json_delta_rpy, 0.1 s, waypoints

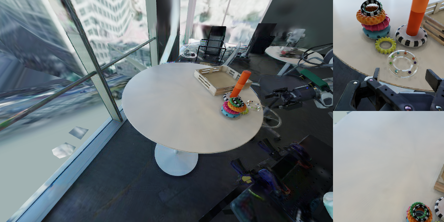R 421 -217 56, 52 63 -57, 76 -65 -3, 88. Camera 279 510 466, 60 -34 -72, -47 -88 2

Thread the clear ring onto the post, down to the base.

{"arm": {"position": {"x": 4.1, "y": -8.2, "z": -15.2}, "rotation": {"roll": -0.3, "pitch": -0.9, "yaw": 0.7}}}
